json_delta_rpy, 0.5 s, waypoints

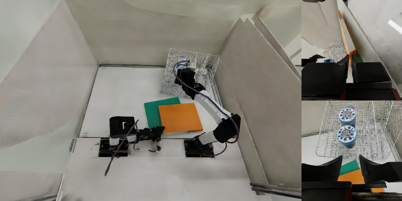R 414 -181 260, 90 -12 -42, -16 -98 -7, 59. L 110 -50 40, 21 -92 -33, -8 32 -94, 7. Camera -164 51 966, 49 -1 -87, 0 -100 1

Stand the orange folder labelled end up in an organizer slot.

{"right": {"position": {"x": -148.6, "y": -54.1, "z": 25.0}, "rotation": {"roll": 33.6, "pitch": 20.3, "yaw": -8.4}, "grip": 0.69}, "left": {"position": {"x": 5.1, "y": -7.0, "z": 44.1}, "rotation": {"roll": -2.1, "pitch": 13.2, "yaw": 2.7}, "grip": 0.00}}
